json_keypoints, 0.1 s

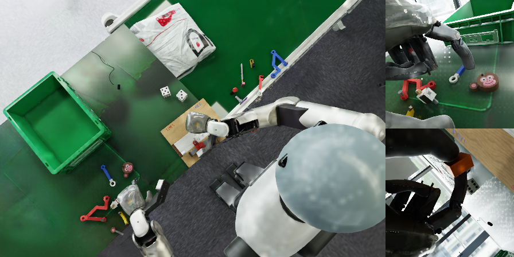R 395 19 104, 30 -21 -93, 72 68 8, 11, tips 89 106 103, 39 131 130, 15 103 70, -4 109 76, -20 105 68. L 355 358 148, 17 -17 -97, -98 1 -17, 57, tips 98 -96 97, 41 -162 135, 15 -101 70, -3 -112 70, -17 -107 70. Camera 246 168 1236, 14 -12 -98, -68 -73 -1
{"right": {"points": [359.2, 44.3, 215.9, 384.1, 8.2, 103.2, 406.5, 29.4, 105.6], "thumb": [88.9, 106.5, 103.0], "index": [39.1, 130.6, 130.0], "middle": [14.9, 103.5, 69.9], "ring": [-3.6, 109.0, 76.3], "little": [-19.6, 104.7, 68.3]}, "left": {"points": [334.2, 378.4, 264.3, 316.9, 358.5, 141.2, 392.2, 357.9, 154.4], "thumb": [98.2, -96.5, 96.7], "index": [41.4, -161.6, 135.1], "middle": [15.2, -101.5, 69.9], "ring": [-2.7, -111.9, 70.1], "little": [-17.1, -106.9, 70.0]}}

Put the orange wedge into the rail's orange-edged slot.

{"right": {"points": [357.1, 20.9, 228.9, 378.2, 1.0, 112.0, 393.6, 13.6, 114.3], "thumb": [89.2, 105.9, 103.1], "index": [39.1, 131.1, 130.2]}, "left": {"points": [334.1, 378.3, 264.3, 315.1, 358.5, 140.9, 393.9, 357.9, 154.8], "thumb": [98.1, -96.5, 96.8], "index": [41.4, -160.9, 135.1], "middle": [15.2, -101.5, 70.0]}}
